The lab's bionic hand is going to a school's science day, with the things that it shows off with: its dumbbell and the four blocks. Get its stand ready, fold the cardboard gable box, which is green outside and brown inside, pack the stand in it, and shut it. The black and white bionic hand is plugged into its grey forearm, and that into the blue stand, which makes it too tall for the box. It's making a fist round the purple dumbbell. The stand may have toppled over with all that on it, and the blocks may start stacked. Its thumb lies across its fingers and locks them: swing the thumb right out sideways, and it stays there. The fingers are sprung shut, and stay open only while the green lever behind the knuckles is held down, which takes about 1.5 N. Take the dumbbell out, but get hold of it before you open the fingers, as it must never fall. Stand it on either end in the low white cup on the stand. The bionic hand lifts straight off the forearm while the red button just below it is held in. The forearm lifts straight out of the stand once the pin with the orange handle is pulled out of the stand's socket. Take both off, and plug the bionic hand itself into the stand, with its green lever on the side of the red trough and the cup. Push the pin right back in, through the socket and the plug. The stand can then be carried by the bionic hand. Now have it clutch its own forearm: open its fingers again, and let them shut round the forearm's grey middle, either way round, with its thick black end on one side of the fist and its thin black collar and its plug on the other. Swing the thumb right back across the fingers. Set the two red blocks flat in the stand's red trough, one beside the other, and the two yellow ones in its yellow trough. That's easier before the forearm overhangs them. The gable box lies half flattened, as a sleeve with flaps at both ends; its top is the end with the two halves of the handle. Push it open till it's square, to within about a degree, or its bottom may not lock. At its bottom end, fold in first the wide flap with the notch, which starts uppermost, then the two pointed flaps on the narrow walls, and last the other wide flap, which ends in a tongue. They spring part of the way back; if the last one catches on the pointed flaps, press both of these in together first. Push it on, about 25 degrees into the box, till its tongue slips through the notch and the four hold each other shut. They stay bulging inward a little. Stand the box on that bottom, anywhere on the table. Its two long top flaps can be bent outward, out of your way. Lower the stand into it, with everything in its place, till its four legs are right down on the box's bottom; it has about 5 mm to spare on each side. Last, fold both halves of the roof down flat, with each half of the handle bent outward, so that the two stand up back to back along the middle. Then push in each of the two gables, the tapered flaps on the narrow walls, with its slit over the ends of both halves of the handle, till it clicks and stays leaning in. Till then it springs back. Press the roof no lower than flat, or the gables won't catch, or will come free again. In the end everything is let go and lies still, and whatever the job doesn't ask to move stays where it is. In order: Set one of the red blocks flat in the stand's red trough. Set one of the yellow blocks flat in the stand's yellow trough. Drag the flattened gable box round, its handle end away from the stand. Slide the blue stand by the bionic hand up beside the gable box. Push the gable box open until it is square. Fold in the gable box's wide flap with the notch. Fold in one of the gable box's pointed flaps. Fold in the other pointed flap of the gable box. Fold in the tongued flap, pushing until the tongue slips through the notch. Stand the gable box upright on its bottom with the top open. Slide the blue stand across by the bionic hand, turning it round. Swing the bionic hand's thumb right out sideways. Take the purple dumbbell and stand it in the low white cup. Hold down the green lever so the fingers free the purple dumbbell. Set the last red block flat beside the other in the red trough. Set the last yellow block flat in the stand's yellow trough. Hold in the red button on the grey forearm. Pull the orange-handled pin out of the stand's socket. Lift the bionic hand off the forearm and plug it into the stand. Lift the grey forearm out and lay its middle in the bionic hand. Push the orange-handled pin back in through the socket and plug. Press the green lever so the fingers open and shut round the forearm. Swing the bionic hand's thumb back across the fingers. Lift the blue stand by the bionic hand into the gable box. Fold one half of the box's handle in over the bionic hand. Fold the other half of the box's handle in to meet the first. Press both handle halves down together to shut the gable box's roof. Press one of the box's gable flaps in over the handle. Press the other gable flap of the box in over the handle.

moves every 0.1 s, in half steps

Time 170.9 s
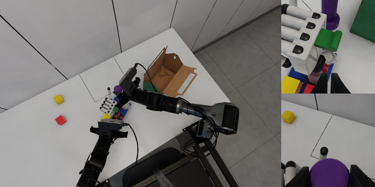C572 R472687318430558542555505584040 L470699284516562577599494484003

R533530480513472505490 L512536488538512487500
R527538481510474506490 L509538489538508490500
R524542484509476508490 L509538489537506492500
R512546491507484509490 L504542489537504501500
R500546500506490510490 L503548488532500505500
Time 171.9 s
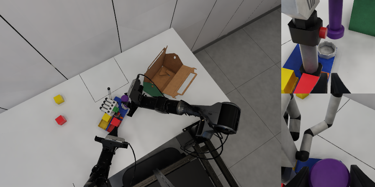C572 R478711313422556530535499594040 L470722277521541589597499477003

R491522511500504507490 L506484506510502499500
R491518511502504508490 L506484506510502499500
R491522511501502505490 L506486506507502500500
R492520509 L503492502
R493516508 L504496500
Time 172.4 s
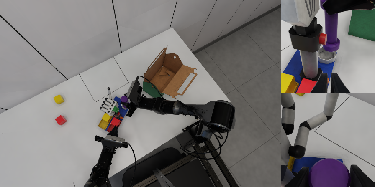C572 R477717314422555530536499593040 L470720277521537590597499477003

R495514509501502505490 L503496499
R495514509501502505490
R495514509501502505490
R496510507501502505490
R498504508501502505490
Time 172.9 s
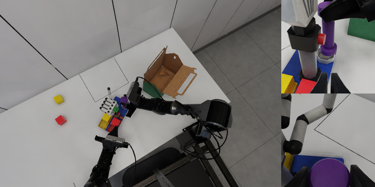C572 R476720314422555530536500593040 L471720277522537590597499477003

R499500506
R499496506
R499496506
R499496506
R499496506
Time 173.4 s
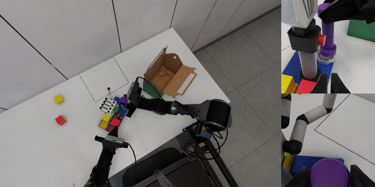C572 R476720314422554530536500593040 L471720277522537590597499477003

R499498506
R500500504
hold
hold
hold
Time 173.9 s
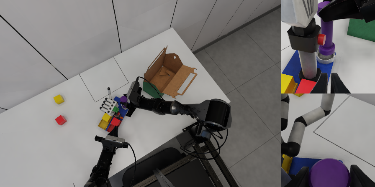C572 R476720315421553531536500593040 L471720277522537590597499477003

hold
R502504501501500503490
R502508501502500504490
R502512501503500506490
R500514500505500508490
R500508500503500506490
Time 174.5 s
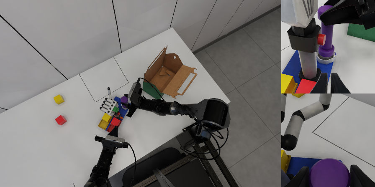C572 R476722315420550532536499593040 L471720277522537590597499477003

hold
hold
hold
hold
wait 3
R499506497
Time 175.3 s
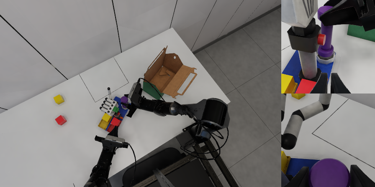C572 R476722315419549532536499593040 L471720277522537590597499477003

R499514497
R499518497
R498518499
R498514499
R497512498
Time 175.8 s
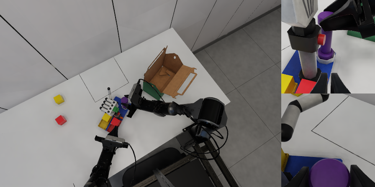C572 R476725315419549532537499593040 L471720277522537590597499477003

R498514496
R499512497
R499508497
R498504496
R498504496
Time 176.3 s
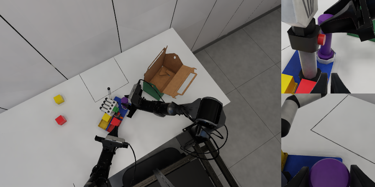C572 R476727315419548533537499593040 L471720277522537590597499477003

R498504496
R498504496
R498504496
R499502497
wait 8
R498502499501500498519 L470510503498490499509
R500502500500500500519 L442518508496482500509
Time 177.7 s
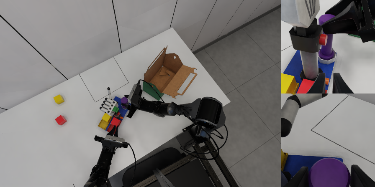C572 R476727315419549533537499593049 L469720278520537591598500479009

R500500500500500500516 L422524510494476499505
R501496505 L417530507490474497508
R501494505 L416532504490472497508
R501494505 L416534504489474496500
R501494505 L416534504489474496508
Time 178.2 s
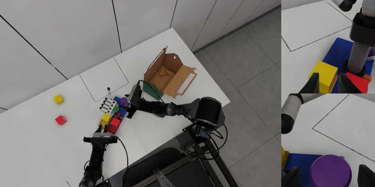C572 R476728314419549532536499593057 L451725280502542591600498498021

R501494503 L418532505491474495508
R501496503 L419530508491474495500
R517486494 L418528509491472495509
R535474488 L415526510493472496508
R550472483 L419528508492474498500
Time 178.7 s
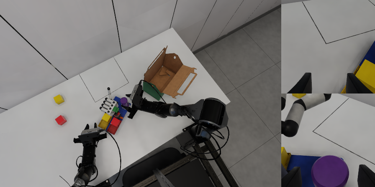C572 R478724313418547533536499593057 L434730282486547587598497517034

R556478480 L417530507490474497508
R558484476499500495500 L414530507491472495508
R558486476497500494500 L415530506490472494500
R532516466497502494489 L416532504490472494509
R508548456499506495489 L413534502489470496508
